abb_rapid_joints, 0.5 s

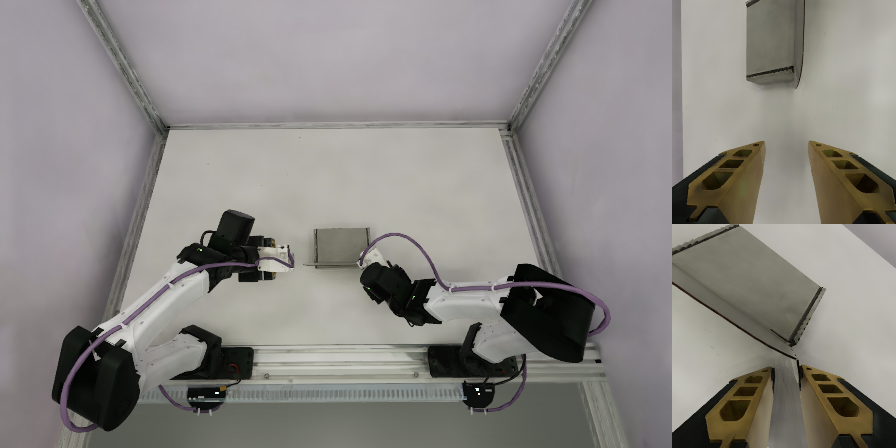R joints 60 81 24 3 29 11, 216 -94 44, 68 20 -70, 52 -81 27, 23. L joints -25 61 35 -32 12 66, 226 165 109, 38 -40 -83, -91 -2 -41, 43. Camera -157 11 955, 49 0 -87, -1 -100 0
T_ROB_R: MoveAbsJ [59.7,80.6,23.8,3.4,29.4,11.2], vmax, fine, tool0;
T_ROB_R: g_MoveTo 22.8;
T_ROB_L: MoveAbsJ [-24.6,60.6,35.0,-32.0,12.3,65.9], vmax, fine, tool0;
T_ROB_L: g_MoveTo 42.6;

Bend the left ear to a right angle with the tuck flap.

T_ROB_R: MoveAbsJ [63.2,85.3,27.5,-0.9,37.5,30.3], vmax, fine, tool0;
T_ROB_R: g_MoveTo 17.0;
T_ROB_L: g_MoveTo 43.7;
